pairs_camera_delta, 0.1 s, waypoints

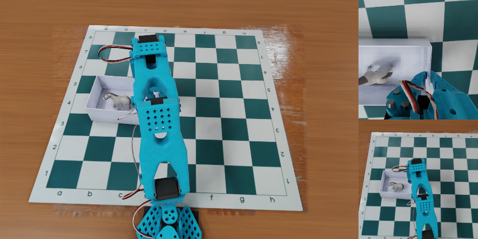R -62 -43 545, -2 54 84, 100 9 -3, 1. Camera 476, 2 -54 -84

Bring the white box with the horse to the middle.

position x=+2 y=-4 z=-8 rotation rx=+0.8 ry=-0.3 rz=-0.1 grip=-1
